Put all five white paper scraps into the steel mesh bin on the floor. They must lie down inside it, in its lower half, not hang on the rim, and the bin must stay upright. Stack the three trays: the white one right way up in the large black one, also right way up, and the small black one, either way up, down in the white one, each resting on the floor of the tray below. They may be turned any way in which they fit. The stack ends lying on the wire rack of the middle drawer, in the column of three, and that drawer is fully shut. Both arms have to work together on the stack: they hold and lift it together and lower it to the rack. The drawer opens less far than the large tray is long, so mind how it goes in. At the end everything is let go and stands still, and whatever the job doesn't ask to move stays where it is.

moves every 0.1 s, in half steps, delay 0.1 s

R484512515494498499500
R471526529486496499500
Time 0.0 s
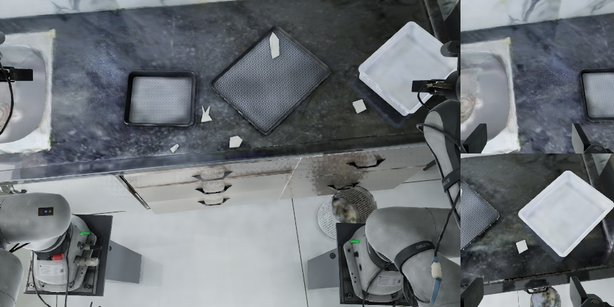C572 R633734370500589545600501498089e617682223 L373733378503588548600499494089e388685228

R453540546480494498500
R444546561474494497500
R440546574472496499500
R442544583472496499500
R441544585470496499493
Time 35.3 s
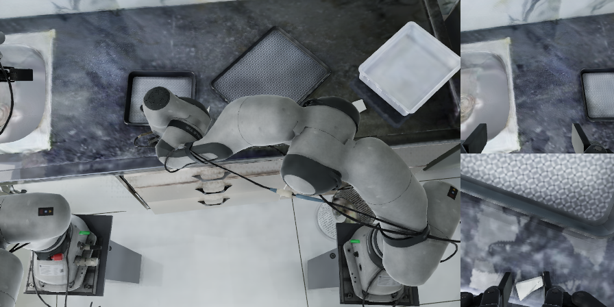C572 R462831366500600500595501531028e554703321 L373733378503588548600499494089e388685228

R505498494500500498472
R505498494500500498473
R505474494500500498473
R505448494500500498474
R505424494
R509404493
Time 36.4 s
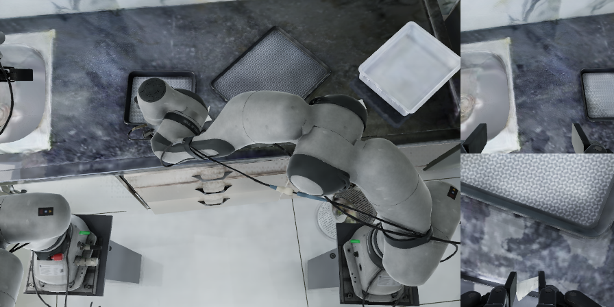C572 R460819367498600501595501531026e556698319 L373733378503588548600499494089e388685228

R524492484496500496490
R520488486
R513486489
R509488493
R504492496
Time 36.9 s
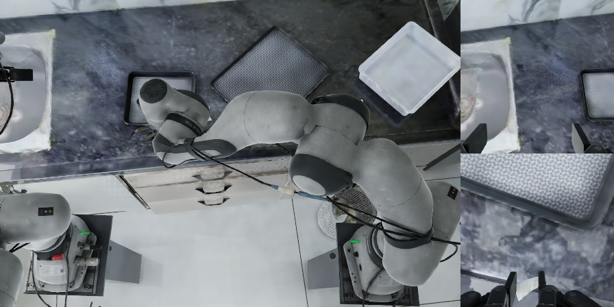C572 R462818366500600500595500531026e557696319 L373733378503588548600499494089e388685228

hold
R498504500
R498506500
R496504502
R496504502
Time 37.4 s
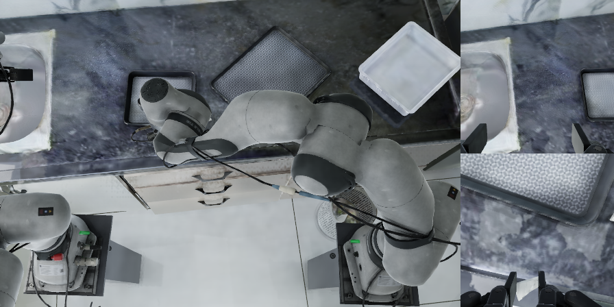C572 R463818365500600500595500531026e558694319 L373733378503588548600499494089e388685228

R494504503
R494504503
R494504503
R494502503
R494502503
R515490495498504500490
R533476489494510499490
R562472480492518499490
R587468471490524497490
R604470462490528495490
R611472459492528495490
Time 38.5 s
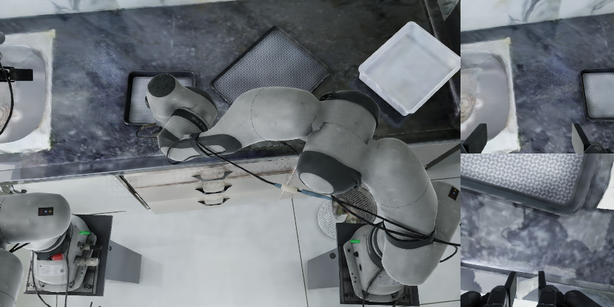C572 R471816363501600494598501522026e562690318 L373733378503588548600499494089e388685228

R613478455492530497490
R611482455494530497490
R611486457494532497490
R611490459494532497490
R610490461496532498490
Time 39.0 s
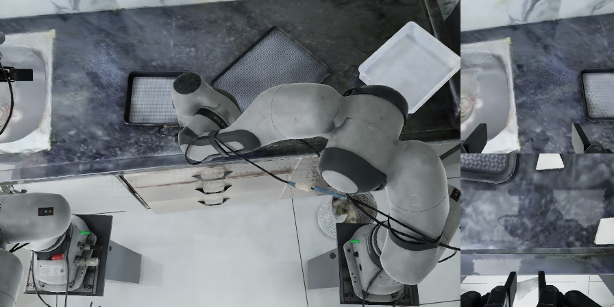C572 R490815356503599486600498504026e571679315 L373733378503588548600499494089e388685228

R608492461496532496490
R608494463496532496490
R606494462498532496490
R606496464498532496490
R606496466498532496490
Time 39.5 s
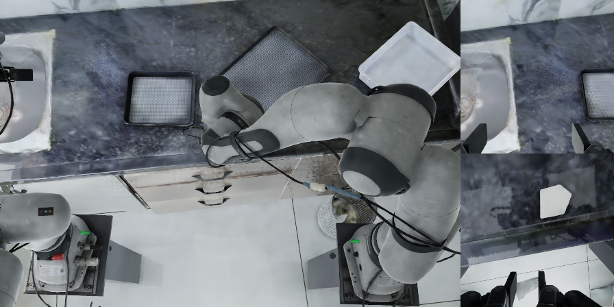C572 R508816350504598480599493487026e579673312 L373733378503588548600499494089e388685228

R608498469501532494490
R607500471501532494490
R605502472503534494490
R605502472503534494490
R605504474503534492490
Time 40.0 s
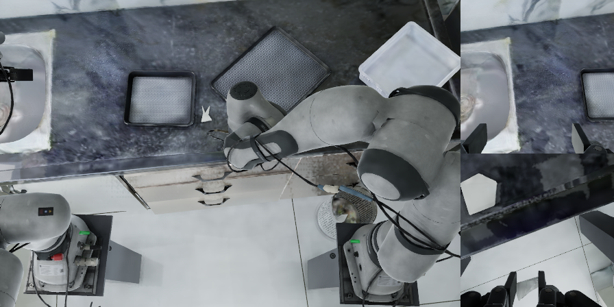C572 R526819344505597476595488470026e585668309 L373733378503588548600499494089e388685228

R605506474503534492490
R603508476505534492490
R601510476505532492490
R601512476505532492490
R599512478507534493490
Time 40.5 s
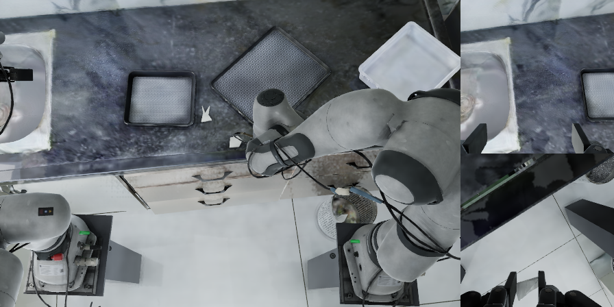C572 R544823339506596474587482454026e590665307 L373733378503588548600499494089e388685228

R599516478507534493490
R599518480507534491490
R599520480507534491490
R596522481509534491490
R594524481509534493490
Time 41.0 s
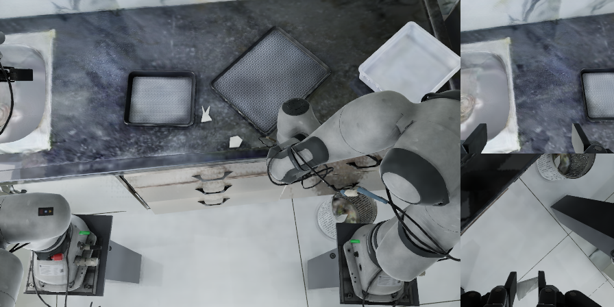C572 R561828335507596474575477438026e593664307 L373733378503588548600499494089e388685228

R594526481509534493490
R592530483509534493490
R592534485509534491490
R590540485509532491490
R590546487507532491490
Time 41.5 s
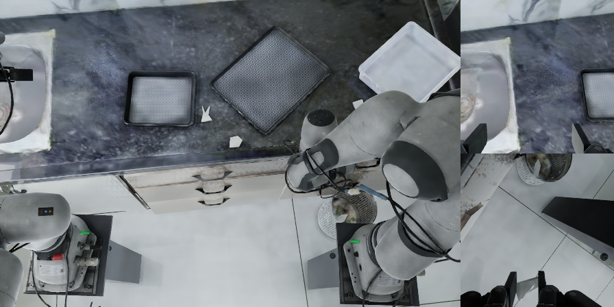C572 R575833332507597475562476425026e594665309 L373733378503588548600499494089e388685228

R590552487507532491490
R590556489507532491490
R586560488505530490490
R584564486505528492490
R580568488503528492490
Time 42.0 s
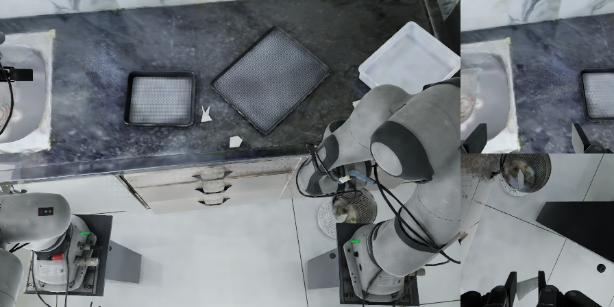C572 R592843329507597477542476413026e594671322 L373733378503588548600499494089e388685228

R578572486503526494490
R576578487503526494490
R572582487500526496490
R565586490500526496490
R561590494500524498490
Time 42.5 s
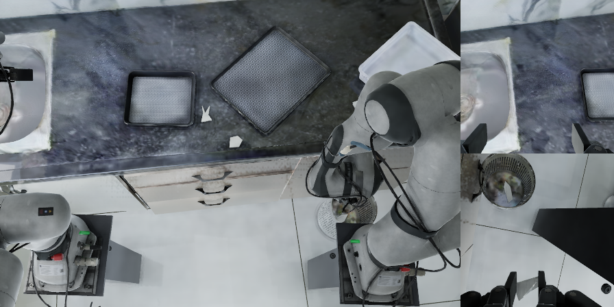C572 R606855325507597476525475406026e601685340 L373733378503588548600499494089e388685228

R555594497500522498490
R550598499500520500490
R548600501502518502490e594630584
R550602503504516502490e602630570
R550604505504514504490
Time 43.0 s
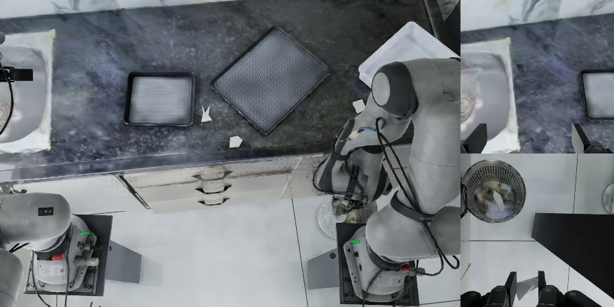C572 R615868325504597475512474404026e613701354 L373733378503588548600499494089e388685228

R548606507504514504490
R543606510506512505490
R547604513508510505490
R549604511508506505490
R549604511508506505490
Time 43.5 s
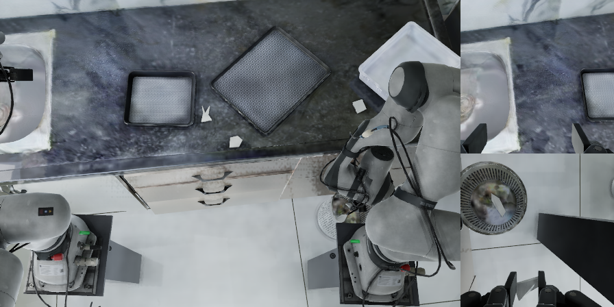C572 R623887326498597476503476403026e631722360 L373733378503588548600499494089e388685228

R551604513510504505490
R549606515510504505490
R549606517511502507490
R549606517511502507490
R549604517511502507490
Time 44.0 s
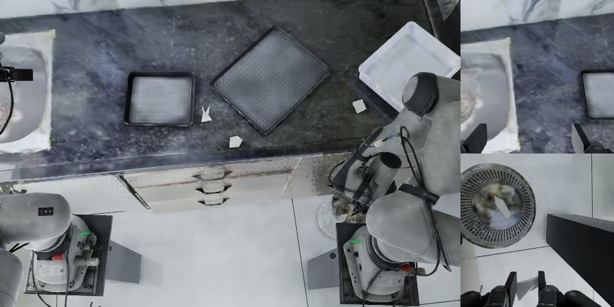C572 R630903328492598480500480402026e646739357 L373733378503588548600499494089e388685228

R549604517513502507490
R546604519513500507490
R546606519513500507490
R547604517513498507490
R543600514511498507490
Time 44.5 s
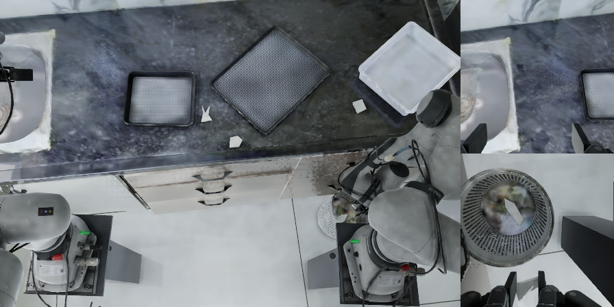C572 R638920332488598488498487401026e658753350 L373733378503588548600499494089e388685228

R537592512509498509490
R531582511507496509490
R527570509507496507490
R523558506506496505490
R516542502504496504490
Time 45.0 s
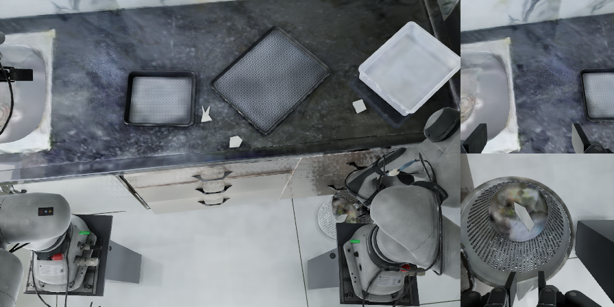C572 R643931335484598492497492400026e664763343 L373733378503588548600499494089e388685228

R512536501504494504490
R510530501504494504490
R510528501504494504490
R508526499504496504490
R508526499502496504490
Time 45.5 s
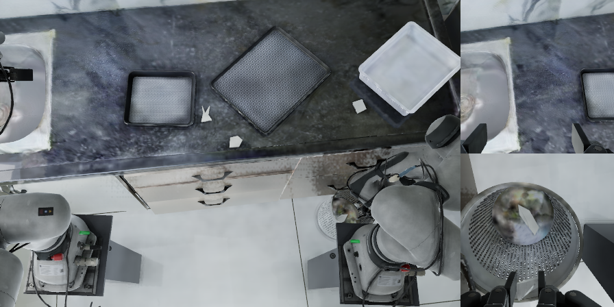C572 R645936336483598494498494400026e666768339 L373733378503588548600499494089e388685228

R506526499502496504490
R504520498502496504530
R502514498502496504530
R498510496502496504530
R498508496502496504521
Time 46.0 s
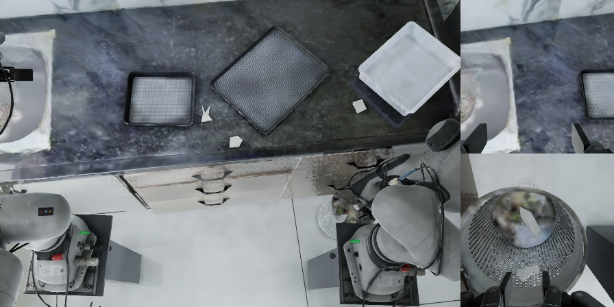C572 R646938336483598495498494400049e667770337 L373733378503588548600499494089e388685228

R496506496502496502511
R496506496
R496504496
R500504496
R502502498
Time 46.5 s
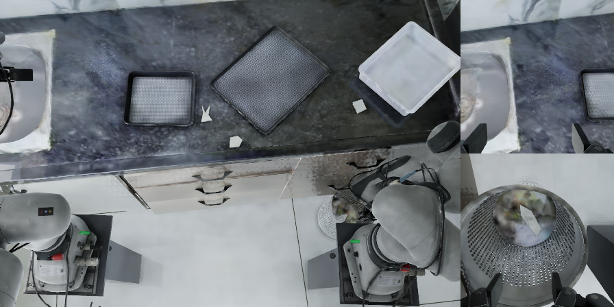C572 R646939336482598495499495400055e668770337 L373733378503588548600499494089e388685228

hold
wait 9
R501462492498496500500
R501426488496494498500
R502378482496492498500
R504338480497490494500
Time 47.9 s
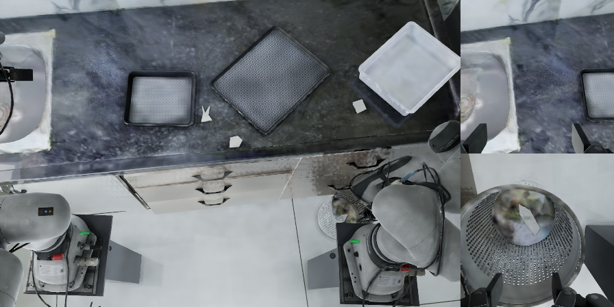C572 R646935335481598494501494400055e669766338 L373733378503588548600499494089e388685228

R502360484497492494500
R500348482497492494500
R498338480497492494500
R498322480495492491500
R500356482497494494500
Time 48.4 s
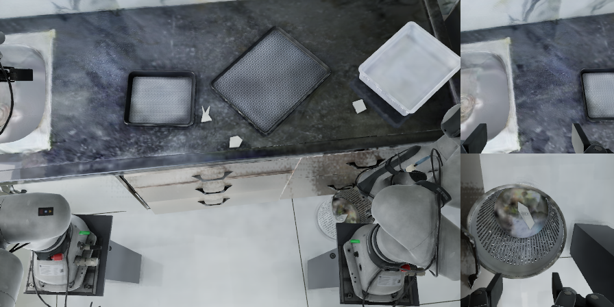C572 R646910333483598492508493401055e669744343 L373733378503588548600499494089e388685228

R500348484495494491500
R499340486497494492500
R497324488495492491500
R499356490497494492505
R497348494497494492505
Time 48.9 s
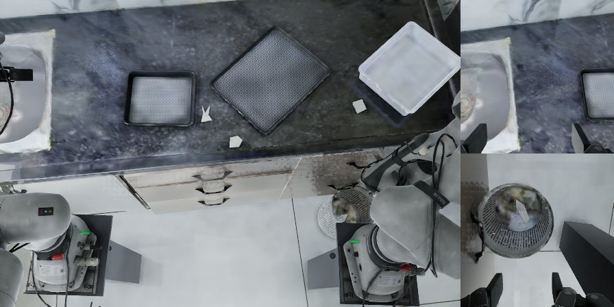C572 R645889332486599490513492401056e664722345 L373733378503588548600499494089e388685228

R493340493495494493500
R486326499495494493500
R490358499495496493500
R485350505497496494500
R479344512497498494500
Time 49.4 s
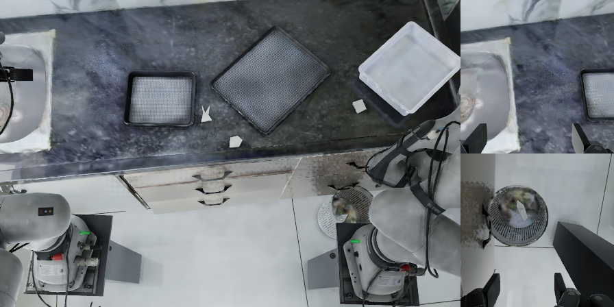C572 R644867334489599487518490402060e653697340 L373733378503588548600499494089e388685228

R474330521497498494500
R476362520
R471356529501500494500
R465352533501500494500
R459346548502500496500
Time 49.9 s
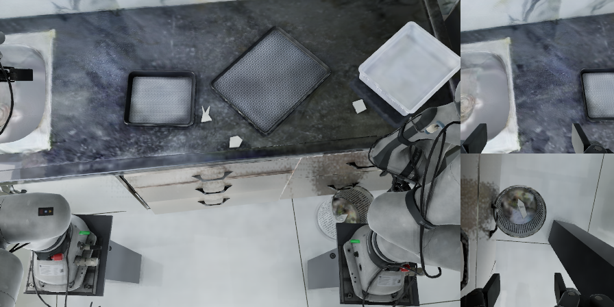C572 R640845339491598484522486403060e636673325 L373733378503588548600499494089e388685228

R455340566504498496500
R452360576508498497500
R454384580508498497500
R456414580510498497500
R455438584508496497500
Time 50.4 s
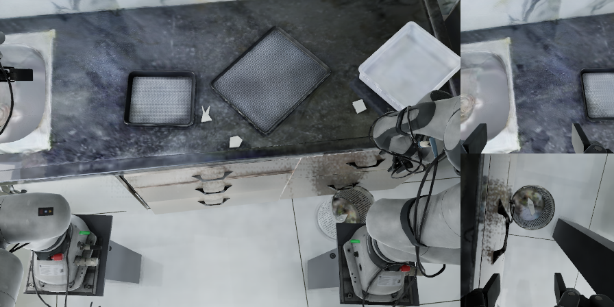C572 R634823352493599487527489404060e622660304 L373733378503588548600499494089e388685228

R455454586508494497500
R455462588506494499500
R455466592506494499500
R456468594506492499500
R454472596508492499500
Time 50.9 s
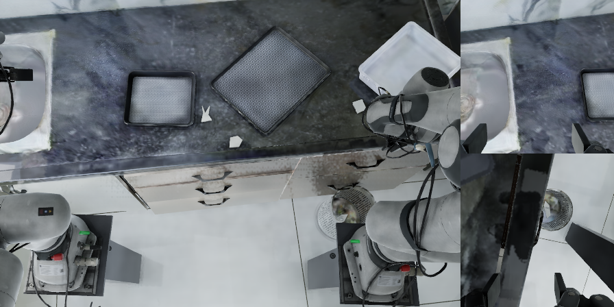C572 R627815368495600492533494406060e619659301 L373733378503588548600499494089e388685228

R454478596506492497500
R454484596506492497500
R454488594506492497500
R463494571504494498500
R465498565502496500500
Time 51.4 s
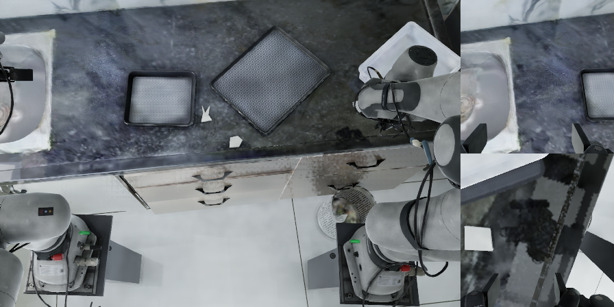C572 R621810384498600497540498409060e618660305 L373733378503588548600499494089e388685228

R468500559502496500500
R470500557502496498500
R471500549
R472504543502498498500
R472508537
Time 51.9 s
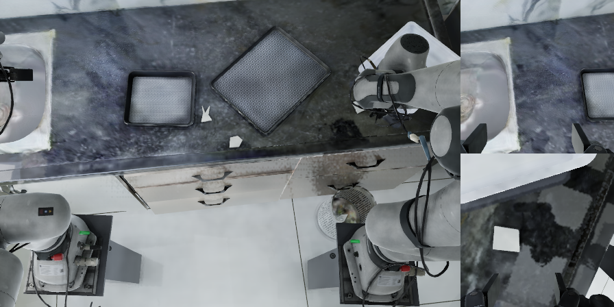C572 R618810392499600499544499410060e618661309 L373733378503588548600499494089e388685228

R475510534
R477510532502500500500
R477510530
R477510530
R477508530502500500500
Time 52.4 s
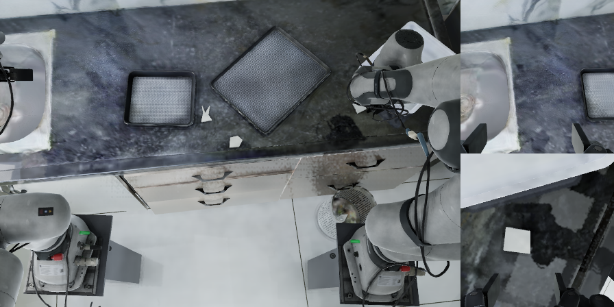C572 R617811395499600499546499411060e618663313 L373733378503588548600499494089e388685228

R477506526
R480506522
R480504516
R482502514
R483502512
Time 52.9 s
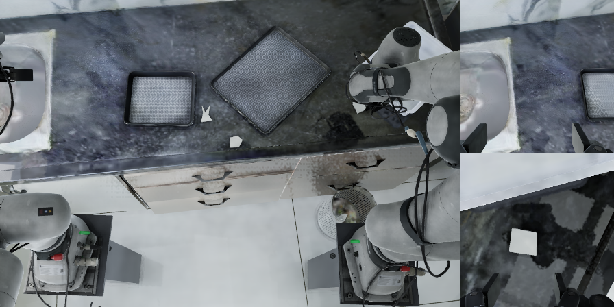C572 R616812397499600499547499412060e618663315 L373733378503588548600499494089e388685228

R483500512
R485502511
R489502507
R496502504
hold
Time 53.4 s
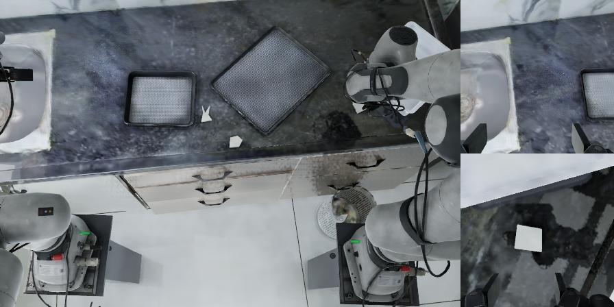C572 R614812398499600499546499411060e618664316 L373733378503588548600499494089e388685228

hold
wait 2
R513516509
R523534514
R534554519
R542568524
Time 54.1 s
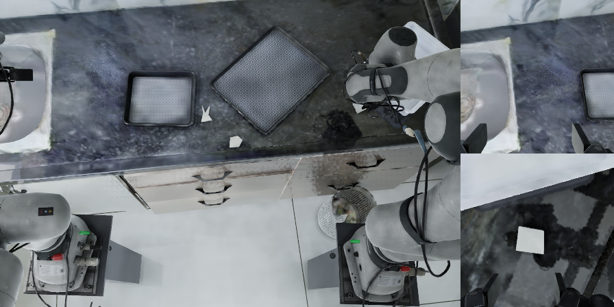C572 R616816400499600500545500411060e619666320 L373733378503588548600499494089e388685228

R538568522
R528564519
R519556514
R511552511
R509544507
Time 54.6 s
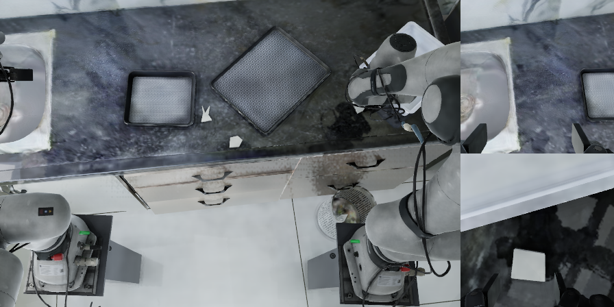C572 R619827402499600499545500410060e621671328 L373733378503588548600499494089e388685228

R507538507
R508528505
R508520505
R508510505
R508504503
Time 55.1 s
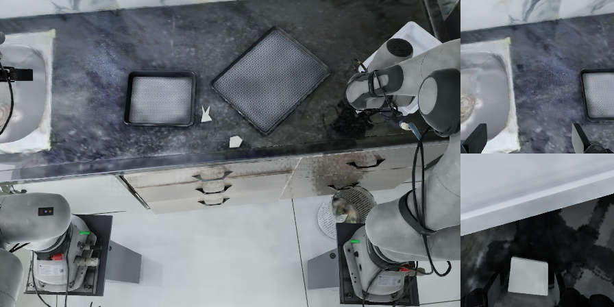C572 R620832402499600499545500411060e622674332 L373733378503588548600499494089e388685228

R506500503
R506500503
R506500501
R506500501
R506500501
hold
R502500500502498500460
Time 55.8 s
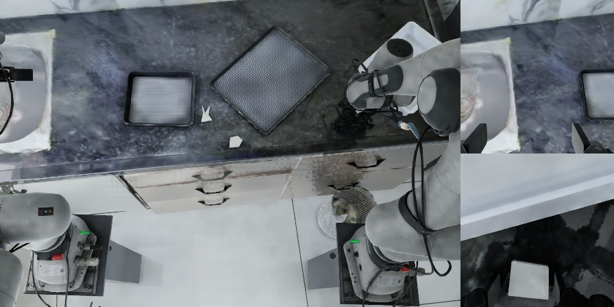C572 R620832403499600500545500411059e622674333 L373733378503588548600499494089e388685228

R500500500500498500460
R500500498500498500460
R500500496500498500460
R500500496500500500460
R500500496500500500460
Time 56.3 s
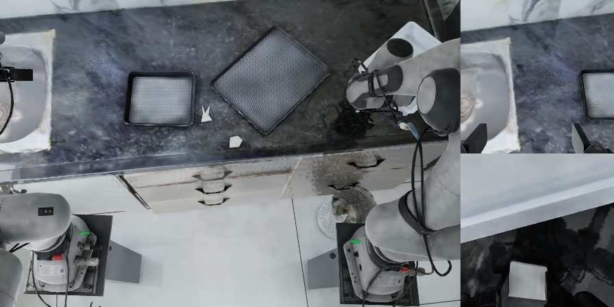C572 R620831403499600500546500411040e622674332 L373733378503588548600499494089e388685228

R500474496500500500460
R500450496
R501426494
R499406492
R497418486
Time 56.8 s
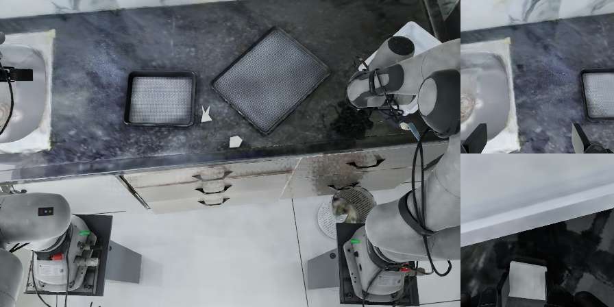C572 R621825405500600502546501411040e621672329 L373733378503588548600499494089e388685228

R496440481
R492462477
R492480477494502503490
R492486479494502503490
R492486481496502504490
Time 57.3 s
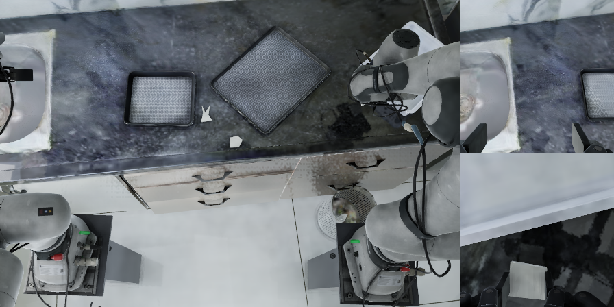C572 R621821404500600501546501411039e621669325 L373733378503588548600499494089e388685228

R493484487
R497486492
R501490494
R502496498
hold
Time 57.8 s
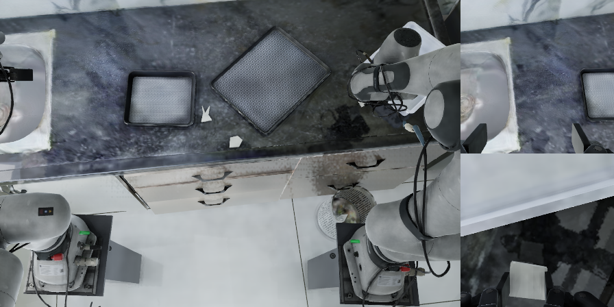C572 R620818402499600500546501411039e621668323 L373733378503588548600499494089e388685228

hold
R500504502
R500504502
R500504502
R500504502
R500504502
R500504502
R500504504
R500488484498504502490
R502474462494506501490
R505472434492510503490
R507470412490512503490
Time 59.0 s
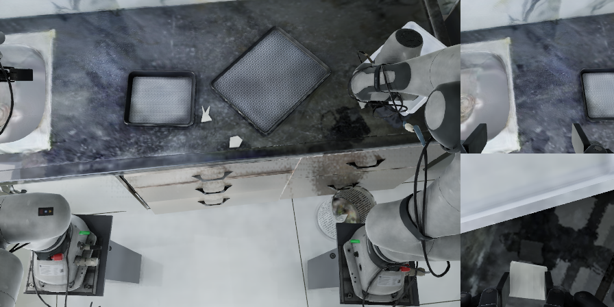C572 R620818398498600497542498409039e621666320 L373733378503588548600499494089e388685228

R510476399490512503490
R513482393490512503490
R515488393490512503490
R515494393490512501490
R518498395490510501490
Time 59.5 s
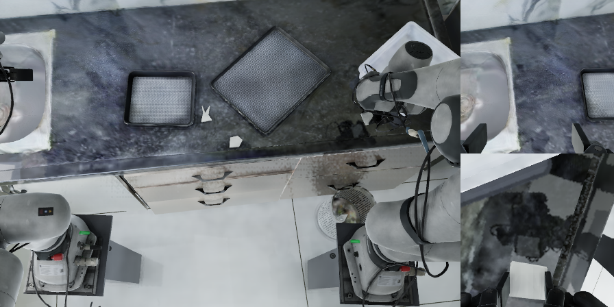C572 R622818382495599490536493407039e620663313 L373733378503588548600499494089e388685228

R520500398492510501490
R526502400494508501490
R532504405496508500490
R539508409498506500490
R545514414
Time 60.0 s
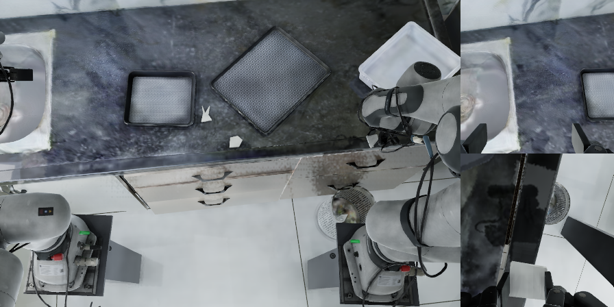C572 R627821361493598483532486406039e621660307 L373733378503588548600499494089e388685228

R548522422504504498490
R548530426506502497490
R545542432506502497490
R543550436506502497490
R536564441506502497490
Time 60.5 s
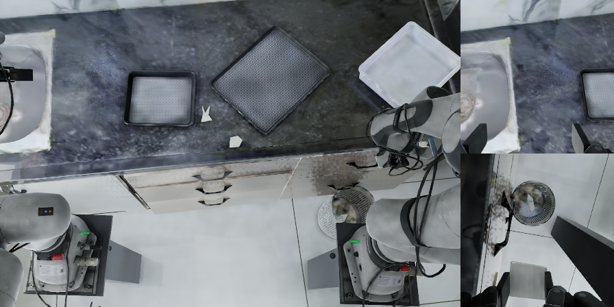C572 R634827347492598484530487405039e624661308 L373733378503588548600499494089e388685228

R532576445504502498490
R523586450502504500490
R519594456500506500490
R512600463500508500490
R505604466500508502490
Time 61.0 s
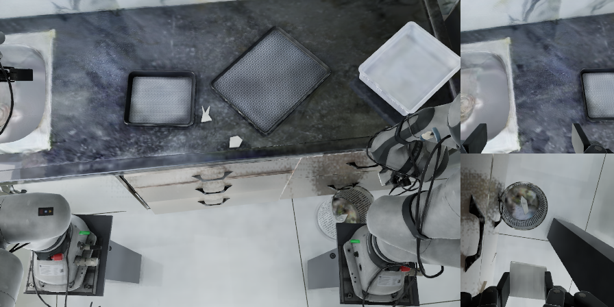C572 R637841336492598485527487404039e632669321 L373733378503588548600499494089e388685228

R503608474500508502490
R504612482500508502490
R505614488502508502490
R505618492502506504490
R504620496502506504490
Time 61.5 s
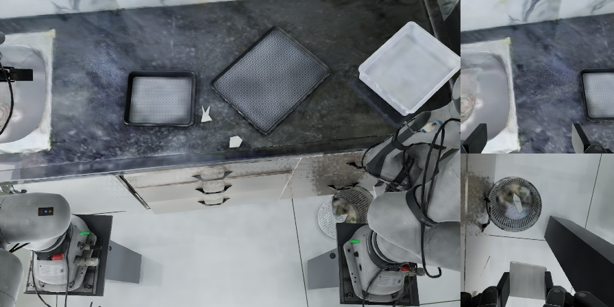C572 R637856331490598484523487404039e643684336 L373733378503588548600499494089e388685228

R504620498502504504490
R506620503504502504490
R506620505506502505490
R510620505506502505490
R512620505506500505490
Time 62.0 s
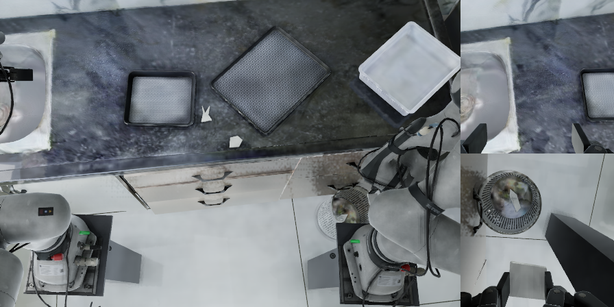C572 R637876329486598483520486403039e655707346 L373733378503588548600499494089e388685228

R515620508506500505490
R517620508506498503490
R519620508506498503490
R521620508508498503490
R523620508508498503490
